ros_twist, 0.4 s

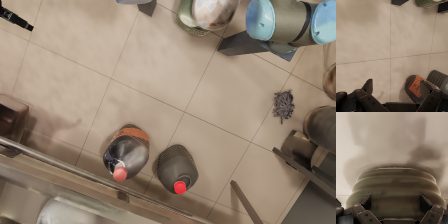R 246 -9 109, -62 3 -78, 0 -100 -3, 87. L -402 621 637, -18 -41 -89, 1 -91 42, 87. Camera -314 85 1531, -18 -14 -97, 43 -90 5

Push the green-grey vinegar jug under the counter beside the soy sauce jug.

right_twist: {linear: {x: -0.033, y: -0.005, z: 0.003}, angular: {x: 0.03, y: 0.04, z: -0.05}}
right_gripper: {position: 0.088}
left_twist: {linear: {x: 0.000, y: 0.000, z: 0.000}, angular: {x: 0.00, y: 0.00, z: 0.00}}
left_gripper: {position: 0.087}
